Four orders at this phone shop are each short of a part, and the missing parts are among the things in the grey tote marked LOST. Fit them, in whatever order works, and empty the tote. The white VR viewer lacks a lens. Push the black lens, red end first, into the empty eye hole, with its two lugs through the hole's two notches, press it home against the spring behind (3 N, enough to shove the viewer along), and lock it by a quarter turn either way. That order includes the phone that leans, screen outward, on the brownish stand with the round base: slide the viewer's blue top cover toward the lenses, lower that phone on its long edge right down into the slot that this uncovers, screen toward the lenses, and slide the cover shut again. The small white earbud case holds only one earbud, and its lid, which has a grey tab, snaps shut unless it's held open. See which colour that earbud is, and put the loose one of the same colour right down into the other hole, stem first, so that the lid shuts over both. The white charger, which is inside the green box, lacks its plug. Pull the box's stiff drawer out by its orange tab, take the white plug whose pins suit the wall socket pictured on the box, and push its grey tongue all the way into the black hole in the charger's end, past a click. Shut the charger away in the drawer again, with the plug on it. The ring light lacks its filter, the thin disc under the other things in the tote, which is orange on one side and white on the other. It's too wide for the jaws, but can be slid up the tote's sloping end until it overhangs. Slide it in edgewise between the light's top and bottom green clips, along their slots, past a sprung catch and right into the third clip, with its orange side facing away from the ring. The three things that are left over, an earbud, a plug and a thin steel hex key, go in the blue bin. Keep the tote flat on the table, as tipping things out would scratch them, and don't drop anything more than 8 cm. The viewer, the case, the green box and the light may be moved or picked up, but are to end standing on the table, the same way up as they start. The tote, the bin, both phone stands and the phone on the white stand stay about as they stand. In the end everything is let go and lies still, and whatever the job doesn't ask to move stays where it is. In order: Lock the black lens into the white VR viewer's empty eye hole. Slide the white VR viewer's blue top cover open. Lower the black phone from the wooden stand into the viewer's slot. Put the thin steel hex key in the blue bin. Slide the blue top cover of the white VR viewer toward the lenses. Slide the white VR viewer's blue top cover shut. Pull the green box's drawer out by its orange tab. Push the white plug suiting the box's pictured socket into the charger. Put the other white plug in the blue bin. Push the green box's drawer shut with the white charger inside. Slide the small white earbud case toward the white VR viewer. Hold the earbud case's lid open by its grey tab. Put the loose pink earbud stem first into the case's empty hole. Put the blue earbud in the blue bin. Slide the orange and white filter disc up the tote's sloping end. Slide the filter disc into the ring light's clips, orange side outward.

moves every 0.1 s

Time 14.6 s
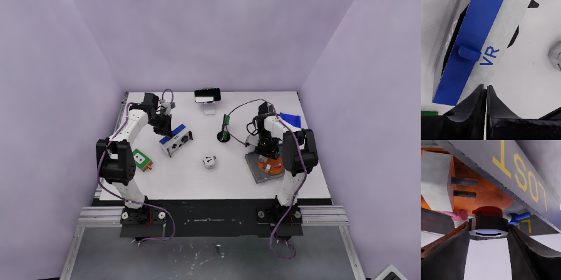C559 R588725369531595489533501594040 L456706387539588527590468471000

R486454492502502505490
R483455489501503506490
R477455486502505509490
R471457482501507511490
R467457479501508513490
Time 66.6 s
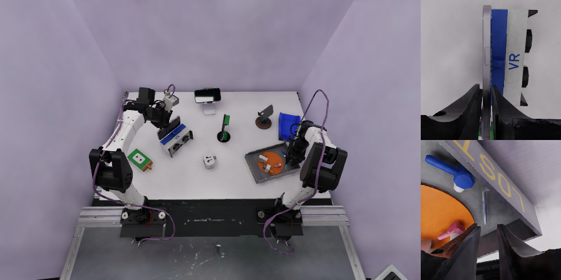C559 R605729360504600504593498462019 L451693394537581545577501436010

R498521504 L482466512501503496491
R499515505503499500500 L490468511504504494491
R498510503 L490472514505505493491
R498507503 L493473514505507492491
R496506501 L494470518506508491491
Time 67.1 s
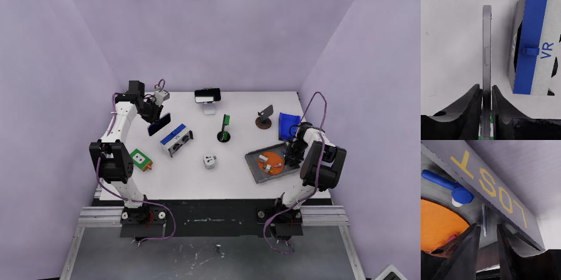C559 R606732361505600506593498462019 L439693401532584543579501439010

R496506500 L489470523507508490491
R496506500 L489470521507508490491
R497504500 L493469519508508490491
R497502501 L504469512508508490491
R498501501 L508469509508508490491
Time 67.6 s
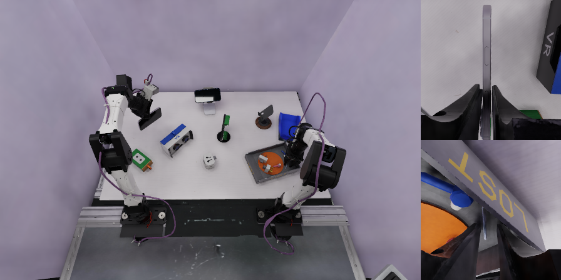C559 R605733360505600506593498462019 L426694409532585543580501440010

R498501500 L512467508508508490491
R498500500 L510467511508508490491
L509468510508507490491
L511469507507507490491
L514469505507507490491
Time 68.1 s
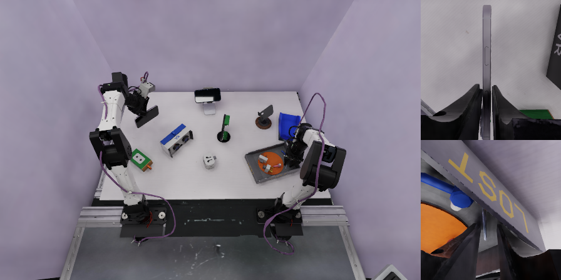C559 R605733361505600506593498462019 L422694412533584542579500439010

L515468505508506490491
L515467506508506490491
L515467506508506490491
L516467506508506491491
L519468503508506491491
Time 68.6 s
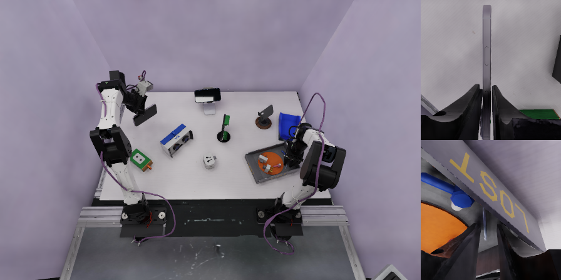C559 R605733361505600506593498463019 L419694415533584542579500438010

L521468500508506490491
L521467500508506490491
L521467501509506490491
L521467501509505491491
L520469501508505491491
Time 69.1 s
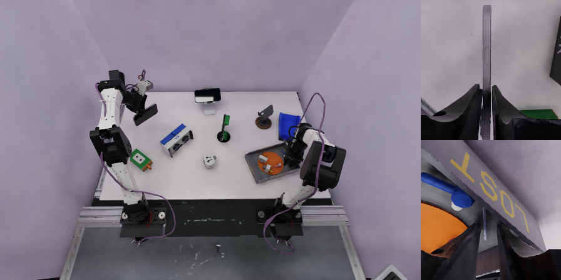C559 R605733361505600506593498463019 L420692415536583542578499437010

L518473500507504492491
L516475500507504494491
L513481498505503495491
L509487498503502497491
L504494499
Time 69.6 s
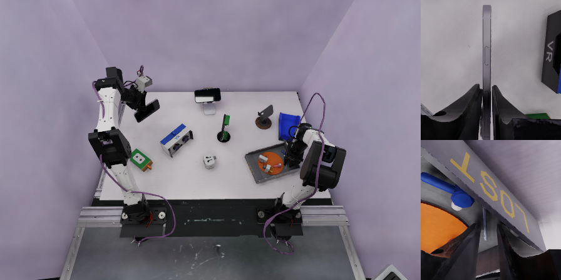C559 R605733361505600506593498463019 L424685415542578547576499435010

hold
L500504500
L499504501
L499504501
L499504501
L499505501
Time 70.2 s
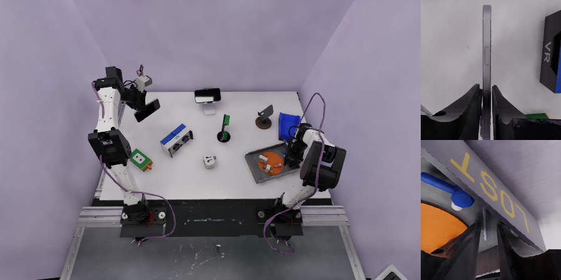C559 R605733361505600506593498463019 L424685414542578547575498434010

L499505501
L499505501
L499505501
L499505501
R498500501 L499504501
R496500501 L499504501
R496500501 L499504501
R497500501 L500504501
L500504501
L499503501
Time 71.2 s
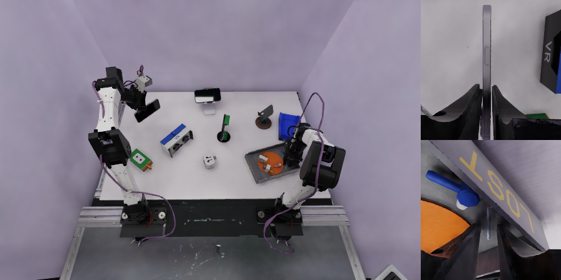C559 R604733361505600507593498464019 L424685415542578546575498434010

hold
hold
hold
hold
hold
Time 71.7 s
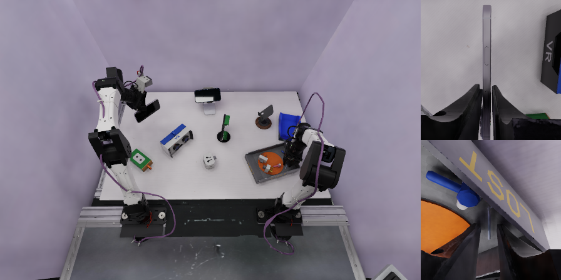C559 R604733361505600506593498463019 L424686415542578546576498435010

R501500500500500499482
R501500500500500499482
R501500500500500500490
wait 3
R501484501
R501468501
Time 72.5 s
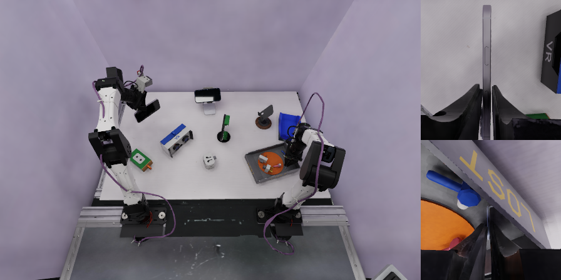C559 R604733360504600506593499463002 L424686415542578546576498435010

R504454510502499499498
R509444520505499496498
R512448530507498495498
R513458533507497495498
R514466534507497495498
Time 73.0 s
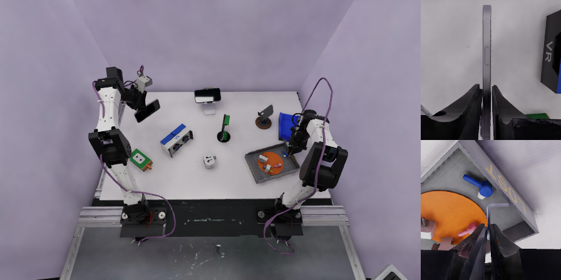C559 R606717372505599515593501464003 L424686415542578546576498435010

R511480523503497496498
R512486525503497495498
R513487530504496495498
R517484541507495494498
R516486533506496494498
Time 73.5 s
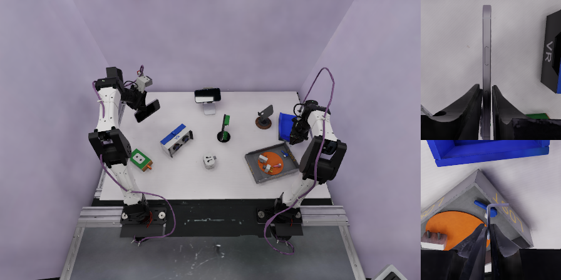C559 R608714383506598521594501466002 L424686415542578546576498435010

R516489534507496494498
R517492538509495493498
R519492546510495493498
R517492541510495493498
R517493538510496493498
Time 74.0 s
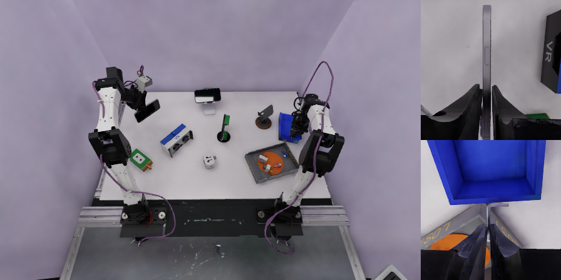C559 R611714395508596527595501469003 L424686415542578546576498435010

R515493533509496493498
R516493533509496493498
R515493531509497493498
R514493528508497494498
R513492525508497494498
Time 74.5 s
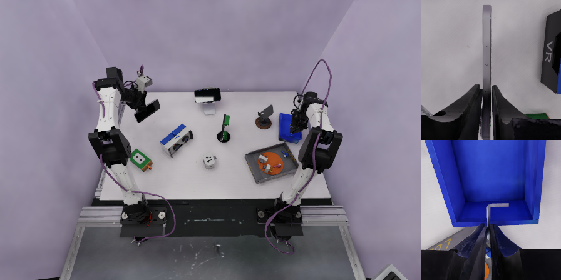C559 R613716401509595531596501471003 L424686415542578546576498435010

R513491524508497494498
R513491523507498494498
R513491523507498494498
R513491523507498494498
R512491519506498494498
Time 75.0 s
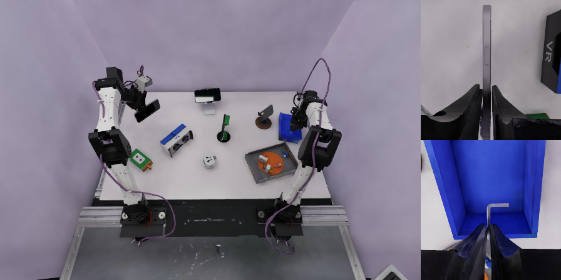C559 R614717405509594534596501472003 L424686415542578546576498435010

R511490516506498495498
R510488514506498495498
R510488513506498495498
R510488513505498495498
R510489512505499495498
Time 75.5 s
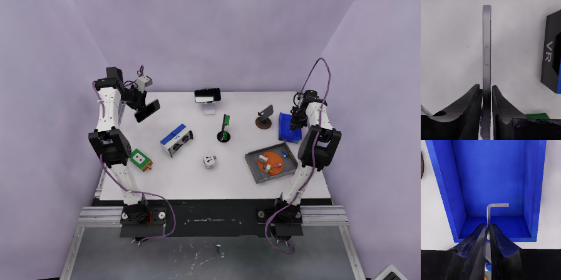C559 R614716407509593536596501473003 L424686415542578546576498435010

R510490511504499495498
R508494507503500496498
R506498502501500497498
R504500500
R503501498
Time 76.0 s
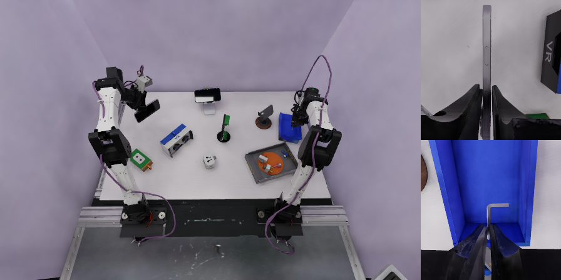C559 R616714410512591540597499475003 L424686415542578546576498435010

R502501498
R501501498
hold
hold
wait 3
R501515498
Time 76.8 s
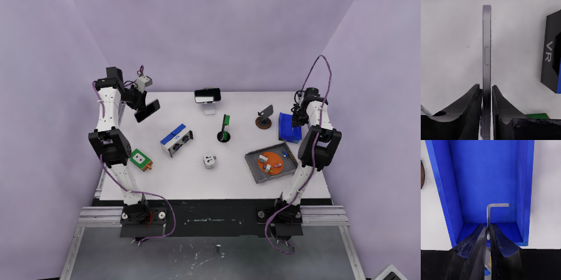C559 R616714410513591540597498475003 L424686415542578546576498435010

R502527497499501501498
R502531497
R501529500
R502524503
R502522503
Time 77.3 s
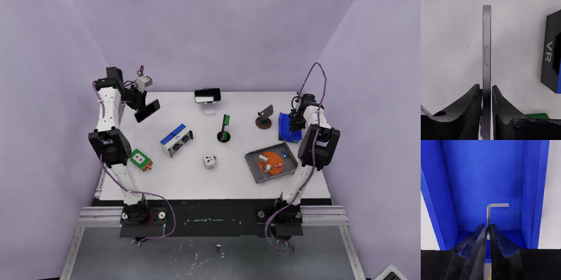C559 R616724408512592538597498475003 L424686415542578546576498435010

R502520502
R502517502
R502514502
R501513501
R501513500
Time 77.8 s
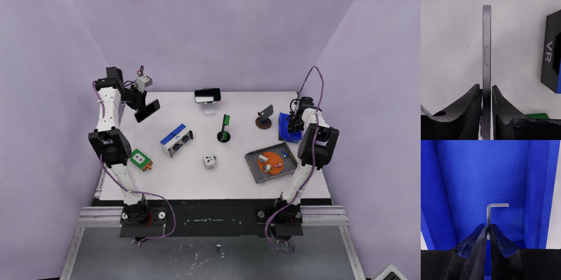C559 R616728409513591539597498475003 L424686415542578546576498435010

R501514499
R501515499
R501512498
R501509498
R501506498
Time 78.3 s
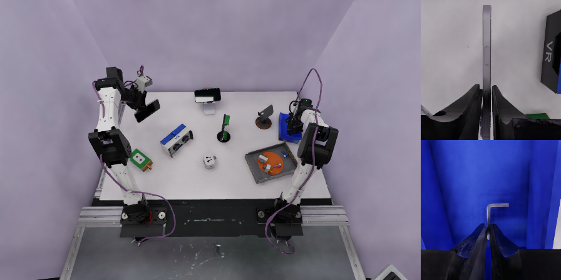C559 R616731409513591539597498475003 L424686415542578546576498435010

R501505498500501501514
R501506498499501501507
R501506497499501501505
R500504498
R500503498
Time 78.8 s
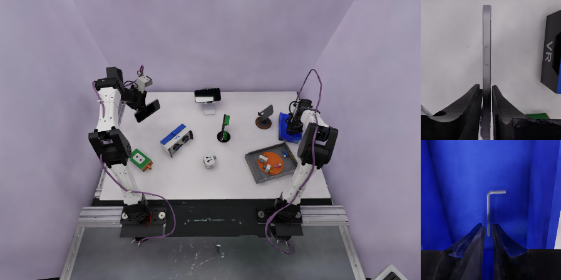C559 R616731409513591539597498474008 L424686415542578546576498435010

R500502499
hold
hold
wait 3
R500480500
R500461500
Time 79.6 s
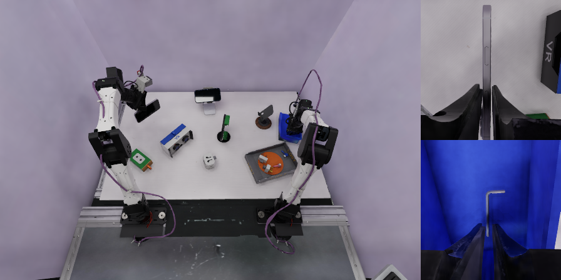C559 R616731409512592538596498474008 L424686415542578546576498435010

R495443500501499500500
R490429501502497500500
R473426496503494500500
R457424491504492501500
R460441490504492501500
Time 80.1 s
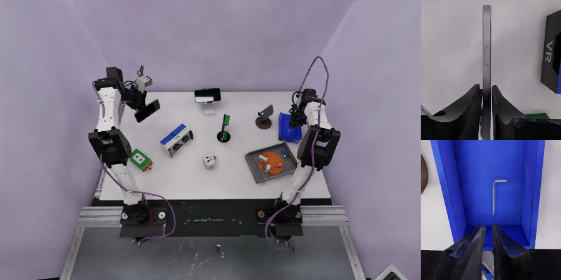C559 R613714410512591541597498477008 L424686415542578546576498435010

R451445491505490501500
R447448492505490502500
R445450492506490502506
R444448493507489502506
R448449493508490502505
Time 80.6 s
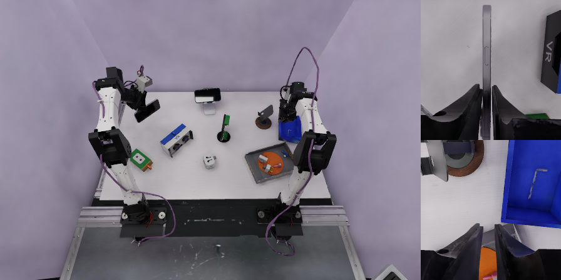C559 R594702409505589545599500489013 L424686415542578546576498435010

R464458493507493502500
R465462493506493502500
R462463492506493502500
R454460493507491502500
R461462493507492502500
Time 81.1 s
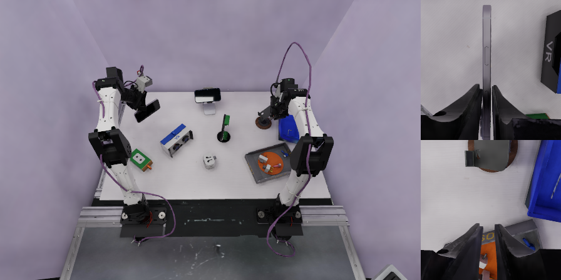C559 R581695408499588548600502498013 L424686415542578546576498435010

R461461493508492502500
R462461492508493502500
R455461492509492502500
R462464492508493502500
R461464492508492502507
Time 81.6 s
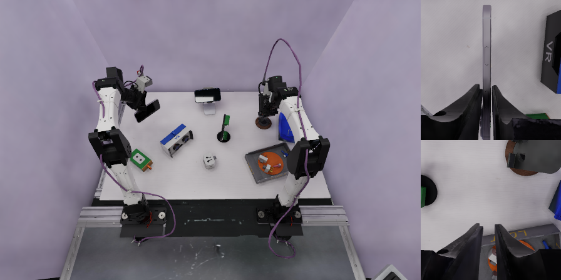C559 R566689407493585552600504508014 L424686415542578546576498435010

R462464493509493502507
R457463492509492502505
R464467492508493502500
R463466492509493502500
R464467493509493502500
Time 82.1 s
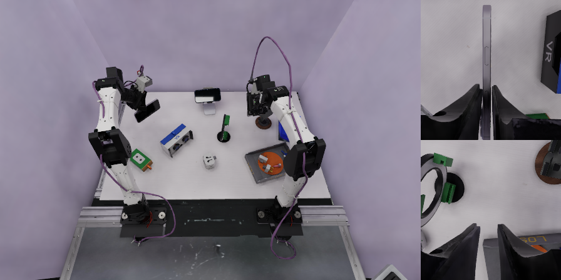C559 R552685406486583554598506517020 L424686415542578546576498435010

R458467493510492502500
R465468495510493502500
R462471495510493502505
R462472498511494502505
R456471500512492502500
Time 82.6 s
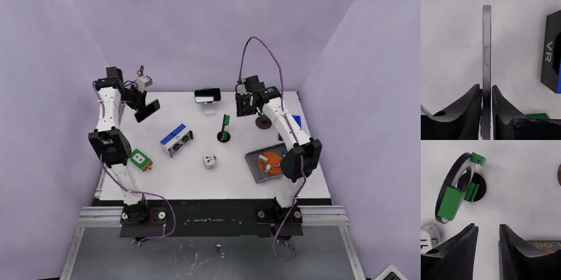C559 R538682403479581555596506527024 L424686415542578546576498435010

R463472501512494502500
R461477502511493503500
R461483503510494502500
R454485503510492502500
R460486504509494502500
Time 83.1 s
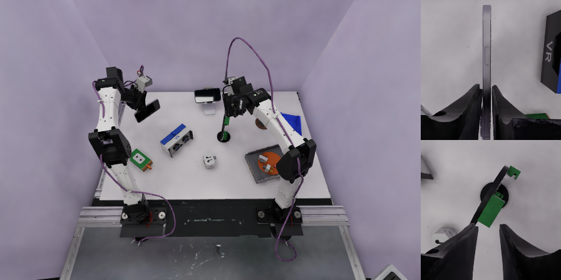C559 R523679401472576558593506537024 L424686415542578546576498435010

R458487503509493503505
R459487504510494503505
R452487504511492504500
R460486503510494503500
R458487503510493504500
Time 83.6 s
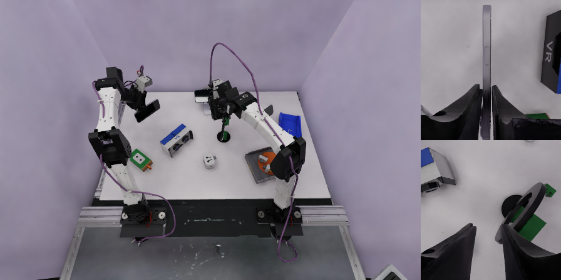C559 R509681400465573558588506546029 L424686415542578546576498435010

R458488504511493504500
R451488504512492504500
R458488503510493503500
R457489503510493503500
R458490503511493504500
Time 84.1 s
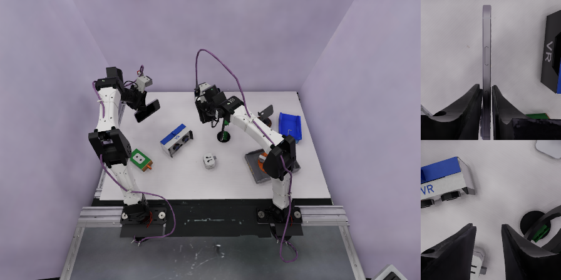C559 R495684399459570558584505554029 L424686415542578546576498435010

R453492503512492504500
R460490502511493503500
R457493501511492503500
R457492503511492504500
R452493504512491504500
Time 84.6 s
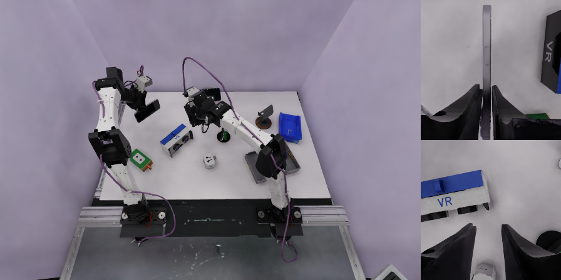C559 R482689399453567557579504561029 L424686415542578546576498435010

R460490503511492504500
R459494501511492504500
R458496500511492504500
R454496501511491505500
R459495501510492504500
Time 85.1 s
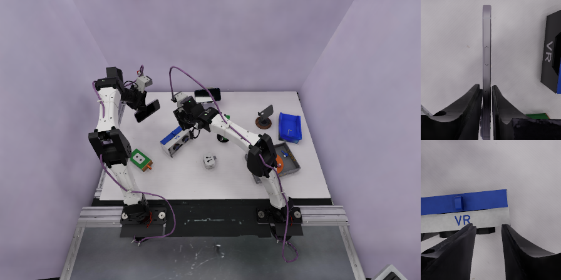C559 R468695398447563556574502568029 L424686415542578546576498435010

R464495500510493504500
R470491501510494504500
R471488501510494505500
R472488501509494505500
R474488500508495504500
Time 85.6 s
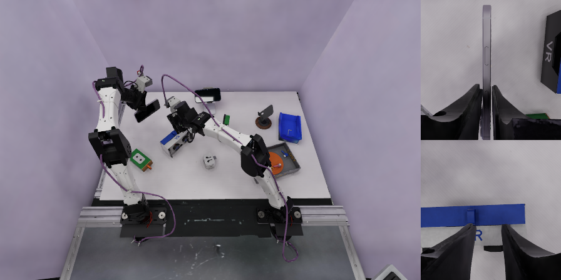C559 R461700398444561555570500571029 L424686415542578546576498435010

R477487500508495504500
R478485499507496504500
R480485499507496504500
R480486499507496504500
R480487498507496504500
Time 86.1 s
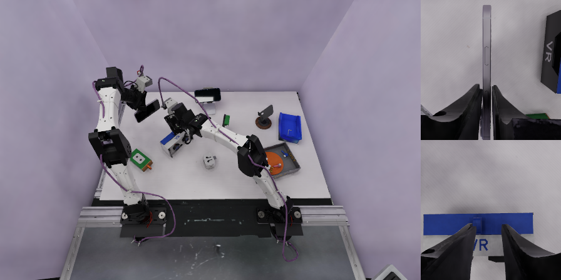C559 R457702398442560555569499573029 L424686415542578546576498435010

R482486498507496504500
R484484498506496504500
R486482499506497504500
R488482499506497504500
R488483499505497503500
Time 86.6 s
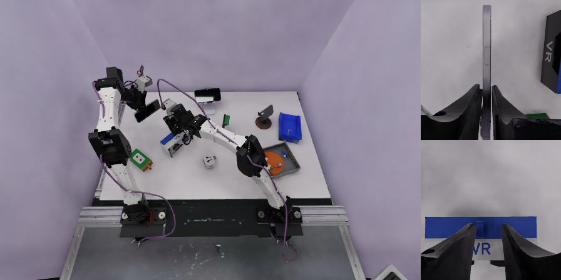C559 R456703398441559555568499573029 L424686415542578546576498435010

R488483498505497503500
R489485498505497503500
R493489498503498502500
R497494499
R500496501
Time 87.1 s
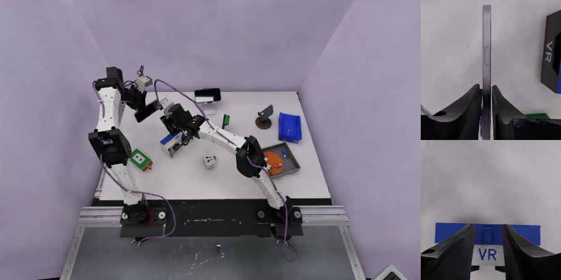C559 R453699397438555556566498575029 L424686415542578546576498435010

R501497501
R501498501
hold
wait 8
R504511497495501495500
R506519495492502491500
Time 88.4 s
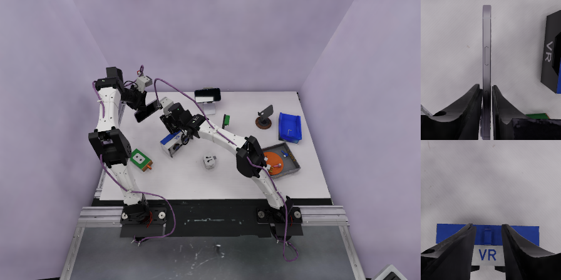C559 R452698397438555556566497575029 L424686415542578546576498435010

R507524494491503490500
R509533493491503490500
R511537493492503490500
R508533494494502492500
R506528496496502494500
